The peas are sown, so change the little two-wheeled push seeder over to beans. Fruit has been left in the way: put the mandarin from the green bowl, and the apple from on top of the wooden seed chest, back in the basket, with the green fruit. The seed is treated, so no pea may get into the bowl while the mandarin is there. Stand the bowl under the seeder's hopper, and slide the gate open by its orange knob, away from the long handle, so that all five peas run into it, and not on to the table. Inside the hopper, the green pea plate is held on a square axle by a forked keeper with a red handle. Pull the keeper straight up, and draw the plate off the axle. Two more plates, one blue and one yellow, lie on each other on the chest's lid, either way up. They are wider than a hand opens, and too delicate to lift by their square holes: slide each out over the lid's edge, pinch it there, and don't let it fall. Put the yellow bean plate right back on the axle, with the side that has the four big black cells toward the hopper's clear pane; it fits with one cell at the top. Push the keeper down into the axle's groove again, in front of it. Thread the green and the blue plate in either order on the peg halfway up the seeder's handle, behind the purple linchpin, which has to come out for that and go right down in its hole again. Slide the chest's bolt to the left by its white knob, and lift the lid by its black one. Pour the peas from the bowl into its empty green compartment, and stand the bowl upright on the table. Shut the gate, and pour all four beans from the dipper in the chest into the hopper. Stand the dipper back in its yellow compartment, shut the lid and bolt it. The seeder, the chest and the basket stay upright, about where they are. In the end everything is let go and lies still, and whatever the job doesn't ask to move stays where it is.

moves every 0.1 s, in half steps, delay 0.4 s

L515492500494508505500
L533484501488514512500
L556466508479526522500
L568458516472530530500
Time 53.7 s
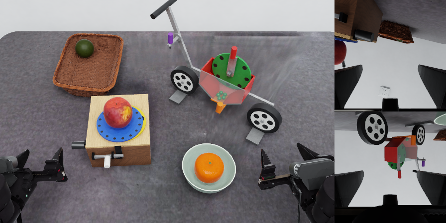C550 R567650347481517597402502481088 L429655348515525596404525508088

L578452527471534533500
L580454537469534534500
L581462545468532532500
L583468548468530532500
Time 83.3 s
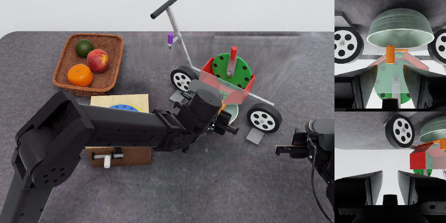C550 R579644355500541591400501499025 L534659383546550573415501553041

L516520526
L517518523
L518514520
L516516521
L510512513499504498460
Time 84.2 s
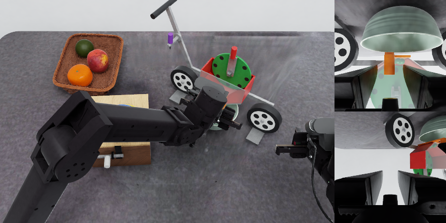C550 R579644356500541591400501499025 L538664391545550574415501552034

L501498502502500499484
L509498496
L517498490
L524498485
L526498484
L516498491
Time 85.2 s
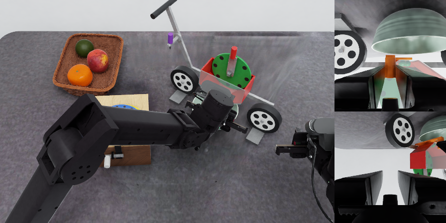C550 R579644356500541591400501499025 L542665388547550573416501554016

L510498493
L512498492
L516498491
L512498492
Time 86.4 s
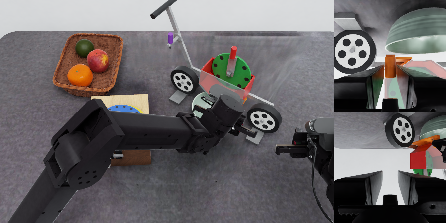C550 R579644356500541591400501499025 L547664385546549574415500553026

hold
hold
hold
hold
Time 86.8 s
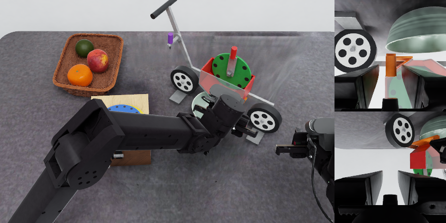C550 R579644356500541591400501499025 L547664385547549574415501553035

hold
L490490483
L479480468
L476456465
L479438472506498495500
L479418503515498489500
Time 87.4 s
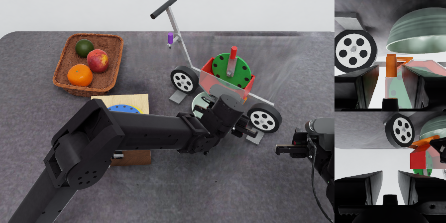C550 R579644356500541591400501499025 L547665384547550573415501553035

L480404529522498486500
L480386557532500479500
L479380571537502475500
L487396574536504477500
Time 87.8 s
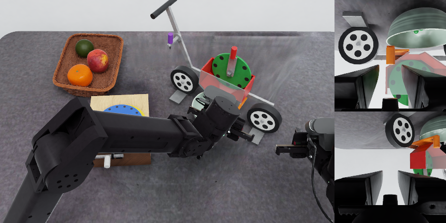C550 R579644356500541591400501499025 L543658379548549573416502554035

L496412570534506483500
L505436550527506488500
L507460534519504494500
L507478515510504498500
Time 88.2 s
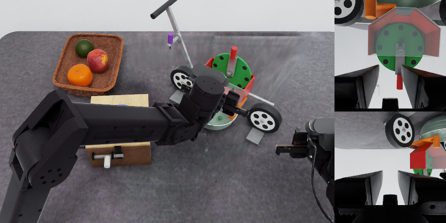C550 R579644356500541591400501499025 L539640390552528580416504554035

L506488504506502499500
L503494501
L502498499
L502496499
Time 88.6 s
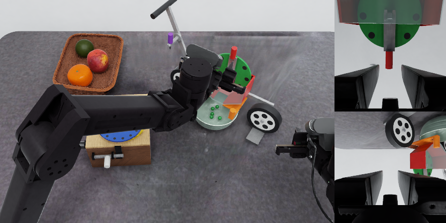C550 R579644356500541591400501499025 L539629399556511582417503556035

L502498499
L502498499
hold
hold
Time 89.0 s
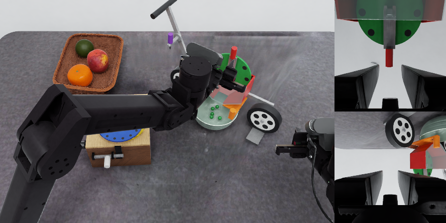C550 R579644356500541591400501499025 L539629400556510582417502556035

hold
hold
L509502511
L518502520
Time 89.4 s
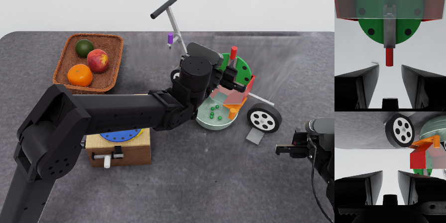C550 R579644356500541591400501499025 L539628400556510582417501556035

L514506516
L507508516
L507506516
L507506516
L506508513
L506506513
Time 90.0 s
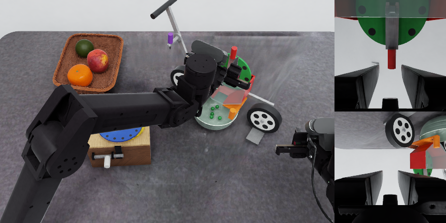C550 R579644356500541591400501499025 L542628402556509582417502556035

L506506513
L505506515
L506506513
L501506508499502503492
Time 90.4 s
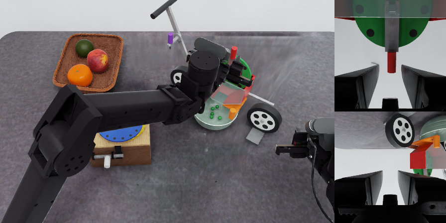C550 R579644356500541591400501499025 L544628405556509582417502556035

L500506504499502503492
L499504503498500501484
L499504503498500501484
L498506501498500501485
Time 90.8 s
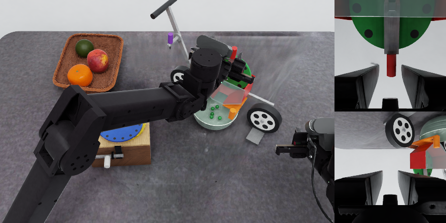C550 R579644356500541591400501499025 L545629407556509582417501556034

L498506501498500501489
L498506501498500501490
L498504501498500501494
L498504501498500501494
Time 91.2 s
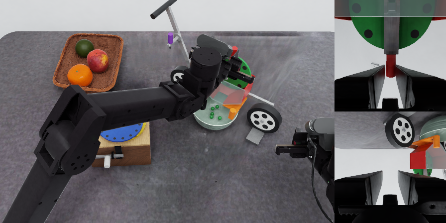C550 R579644356500541591400501499025 L545628407557509582418501557015

L498504501498500501494
L498504501
L498504501
L500504500
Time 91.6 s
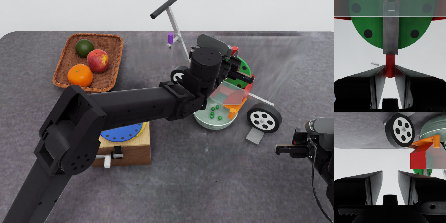C550 R579644356500541591400501499025 L545628407557509582418501557014

L500504500
L500504500
hold
hold
hold
L500504500
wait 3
L501498502497500503490
L504494505494500505490
L503484503494500505490
L503472501
L500462500
L500452500505500496490
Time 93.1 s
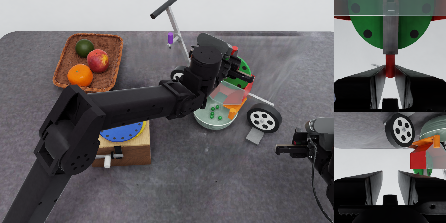C550 R579644356500541591400501499025 L545629408557512582418501557014

L498440496506500493490
L497428493506500493490
L497422493508500492490
L496422491508498492490
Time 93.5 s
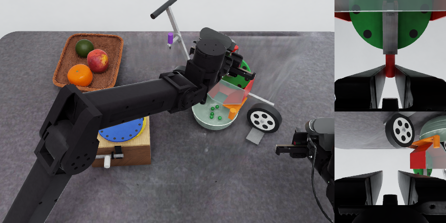C550 R579644356500541591400501499025 L545628408556518581418500557014

L498444495508498492490
L498460496508500492490
L500466500508500492490
L500464500508500492490
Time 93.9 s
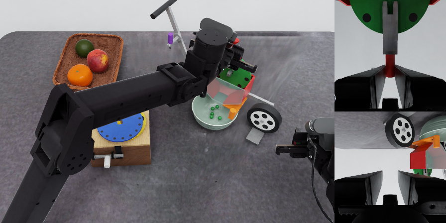C550 R579644356500541591400501499025 L545621407556519581418500557014

L500462500508500492490
L502462499507500490490
L500466500508500492490
L500478500505500496490
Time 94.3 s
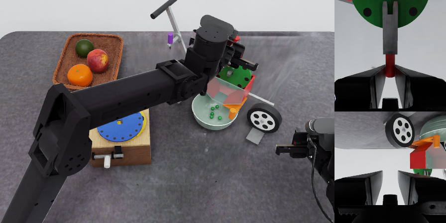C550 R579644356500541591400501499025 L544620407556519581418500557014

L502492499
hold
hold
hold
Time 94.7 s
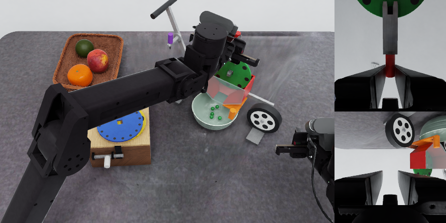C550 R579644356500541591400501499025 L544616407556515581418501557014

L488500483490500507490
L478498466480500513490
L464512444469502523490
L456532432463504530490
L452556423457506537490
